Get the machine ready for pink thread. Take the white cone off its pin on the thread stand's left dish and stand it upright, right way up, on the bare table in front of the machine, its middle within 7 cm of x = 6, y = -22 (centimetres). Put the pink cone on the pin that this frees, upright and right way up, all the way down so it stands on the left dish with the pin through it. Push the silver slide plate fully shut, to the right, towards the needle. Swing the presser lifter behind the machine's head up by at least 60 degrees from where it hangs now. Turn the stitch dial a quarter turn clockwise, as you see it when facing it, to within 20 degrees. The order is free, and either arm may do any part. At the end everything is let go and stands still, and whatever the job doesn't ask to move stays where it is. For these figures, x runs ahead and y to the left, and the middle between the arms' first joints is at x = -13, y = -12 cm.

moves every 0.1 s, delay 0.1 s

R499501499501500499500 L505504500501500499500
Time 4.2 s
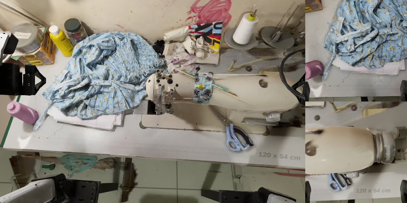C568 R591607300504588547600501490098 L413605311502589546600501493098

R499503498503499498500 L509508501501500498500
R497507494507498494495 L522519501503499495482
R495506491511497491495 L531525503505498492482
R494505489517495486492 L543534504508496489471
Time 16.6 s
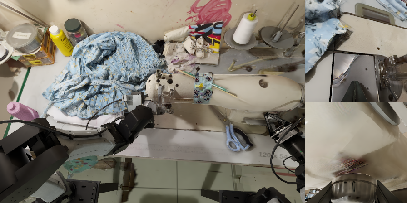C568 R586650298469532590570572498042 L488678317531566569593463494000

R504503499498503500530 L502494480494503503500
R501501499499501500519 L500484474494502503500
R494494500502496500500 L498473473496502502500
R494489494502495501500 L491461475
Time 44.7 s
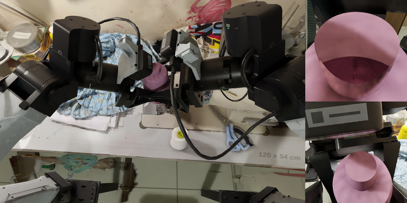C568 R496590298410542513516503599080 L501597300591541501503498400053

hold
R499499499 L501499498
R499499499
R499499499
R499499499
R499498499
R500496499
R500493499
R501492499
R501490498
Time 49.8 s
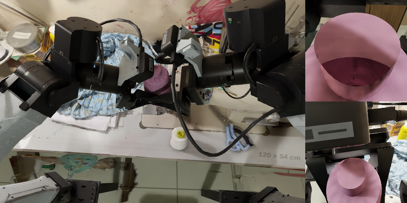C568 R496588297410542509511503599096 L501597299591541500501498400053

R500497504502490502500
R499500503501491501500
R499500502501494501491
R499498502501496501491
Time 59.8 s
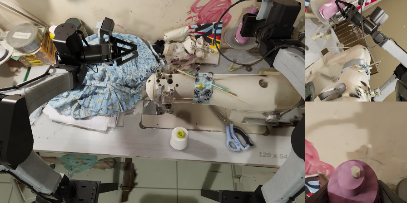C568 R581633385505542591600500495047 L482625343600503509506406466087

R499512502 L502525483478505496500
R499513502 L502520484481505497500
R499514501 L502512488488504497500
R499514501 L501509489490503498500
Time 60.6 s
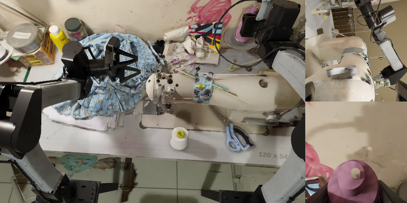C568 R581633385505539592600500495047 L482635338600501504501400494087

R499513501 L501509491494502499500
R500512501 L501509491494502499500
R500510501 L501509491494502499500
R500507500 L501508492495502499500
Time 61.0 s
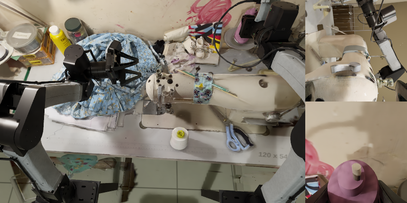C568 R581635386505540591600500495047 L482637337600500503500400500087

R500505500 L501506492496502500500
R500505500 L500503493497502500500
R500505500 L500502494
R500505500 L500502494
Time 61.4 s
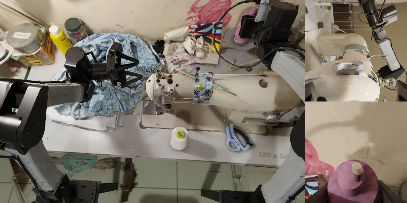C568 R581635386505540591600500495047 L483638337600500502500400502087

R500505500 L500502494
R500505500 L500502495
R500504500 L500500497
R500504500 L500499498
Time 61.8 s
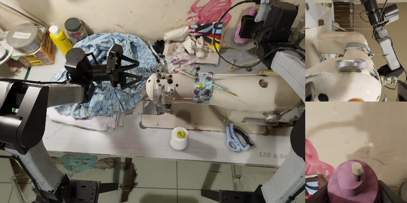C568 R581635386505540591600500495047 L483639335600500501500400504087

R500504500
R500504500
R500504500
R500504500 L500498500
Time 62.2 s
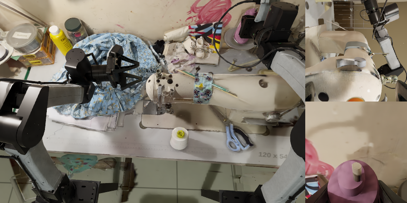C568 R581635386505540592600500495047 L483639335600500501500400504087

R500504500
R500504499
R500504499
R500503499
R500504499
R500504499 L504499500
R500503499 L507499500
R500503499499500500540 L516500501
R500503499499500500540 L522501502
R500500498499500500527 L523501504
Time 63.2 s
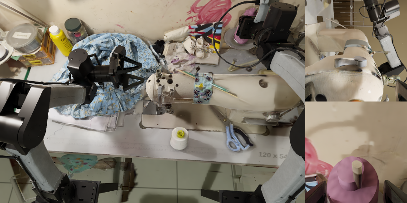C568 R581638386504542591600500495086 L487639333600500498500400504087

R501490497 L521501507501497500500
R500482494503500500500 L518502510501496500500
R500479490503501500500 L516503511500496500500
R498473481504501500500 L516505511500496500500
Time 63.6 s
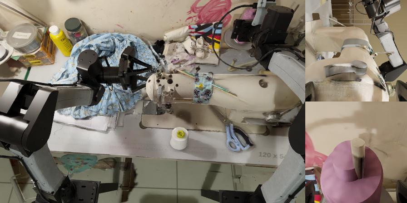C568 R581641385504545589600500495089 L493638332600500498500400502087

R498462475505501500500 L517506510499497500500
R496453470506500500500 L515506509
R495448469507500500500 L513505508
R495449467506500500500 L509505506
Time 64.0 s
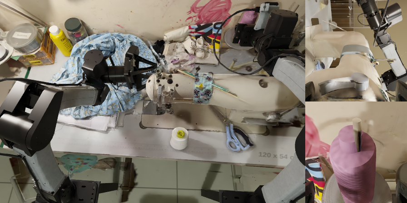C568 R580635377504544590600500495089 L497638333600500501500400502087

R495452466504500500500 L506506505
R496463475503500500500 L504506504
R497463476 L504507504
R497463474 L504507504
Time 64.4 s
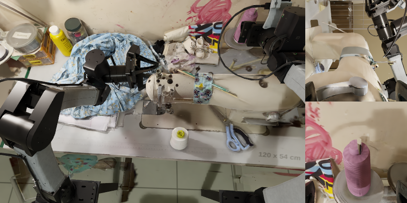C568 R579624368504542591600500496089 L498638334600499501499400502087

R498465474 L504507504
R498459472 L503503503
R498457472 L501499502
R498463476 L499492502
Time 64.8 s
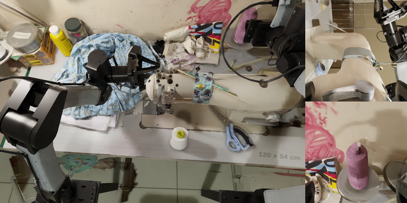C568 R579617362504543590600500496089 L499639334600500501500400503087

R498466481 L499487502
R498471489503501500500 L498483502
R499475493504501500500 L498478501
R499476495505501500500 L496475501
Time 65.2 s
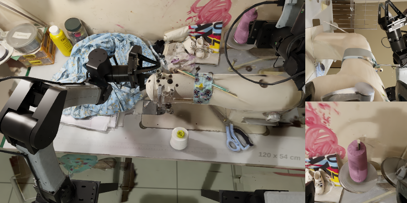C568 R579614358503545589600500496089 L499638335600501501501400505087

R500475496505501500500 L494474501
R500474496506501500500 L492476500
R500474496506501500500 L491479499
R500475497506501500500 L490478498
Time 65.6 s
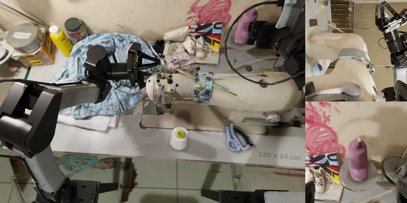C568 R578613358503545589600500496089 L499636335600501501501400506087

R500481498505501500500 L488476499503500499500
R500491500 L488473499504500499500
L487471499506500498500
R501503502 L489473499506500498500
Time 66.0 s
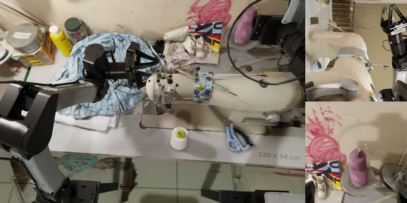C568 R578607357504540591600500496089 L497635335600502501502400509087

R501503502 L490472499507500498500
R500503502 L489470499507500498500
R500503502 L489470499507500498500
R500503502 L490470499508501498500
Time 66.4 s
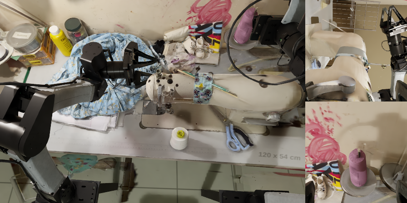C568 R578607357504540591600500495089 L496634335600503501502401511087

R500503502 L491470498509501498500
R500503501 L492471498509501497500
R500503501 L494472498509501497500
R500504501 L495473498510501497500
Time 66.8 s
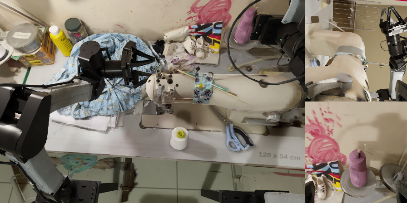C568 R578607357504540592600500495089 L495634335600503501503401512087

R500504501 L495473498510500497500
R500504501 L495473498510500497500
R500505501 L496474499509500497500
R500504500 L498477499509500498500
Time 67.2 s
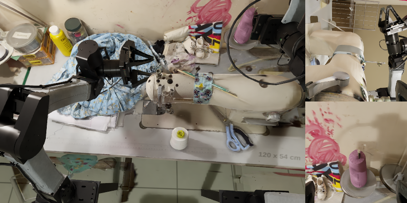C568 R578607357504540592600500495089 L493631335600502501502400510087

R500502500 L501484499507500498500
L502494501504500499500
L503499501
L503500502
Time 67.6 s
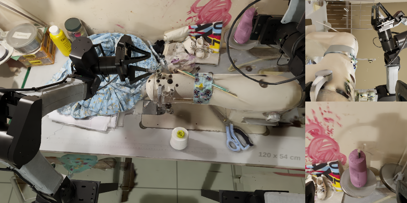C568 R578607358504540591600500495089 L492627335600500501500400504087

L503501502
L503502501
L502503501
L502504501
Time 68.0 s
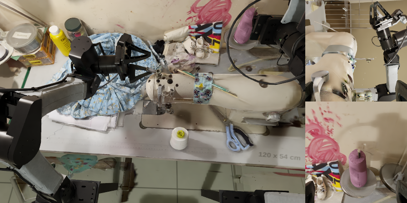C568 R578607358504540591600500495089 L492625335600500501500400502087

L502505501
L502505501
L502506501
L501506501
L501506500
L499506500
L497506500
L490506500
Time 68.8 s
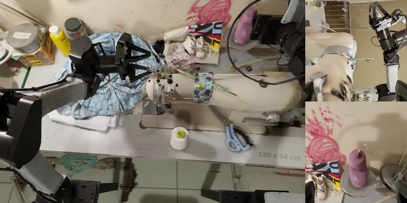C568 R578607358504540591600500495089 L493625335600499501499400501087

L484507500
L477508500
L472509499
L471510498497500501500
L472513497495500502500
L475515494493501502500
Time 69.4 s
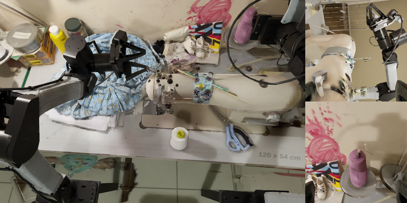C568 R578607358504540591600500495089 L488624336600498502498400497087

L477515493493501502500
L478515493492501502500
L478514493492501501500
L478514493492501501500
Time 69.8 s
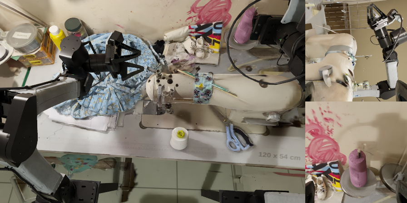C568 R578607358504540591600500495089 L485625336600499501499400496087

L478514493492500501500
L481514494491500502500
L484514494490500502500
L487513494490500502500
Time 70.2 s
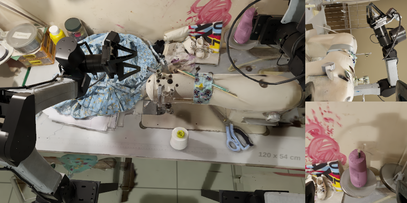C568 R578607358504540591600500495089 L482625336600498501498400495087

L487512494490500501500
L487512494490500501500
L487512494490500501500
L489510496492500501500
